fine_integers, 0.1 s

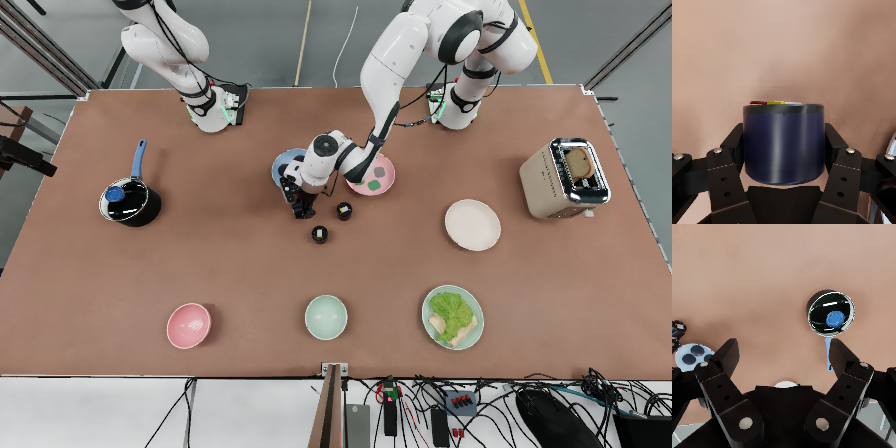R 543 -590 493, -3 -2 -100, -15 -99 2, 88. L 440 -123 27, 14 -32 -94, -93 -37 -1, 60. Camera 822 24 940, -33 -1 -94, 0 100 -1
54345,-58995,49338,31133,-2364,-412,8759,44007,-12258,2652,24155,-16335,4386,5967

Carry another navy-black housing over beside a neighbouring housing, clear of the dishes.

54345,-58996,49341,31133,-2365,-411,8760,43819,-12053,3826,24223,-16329,4236,3469
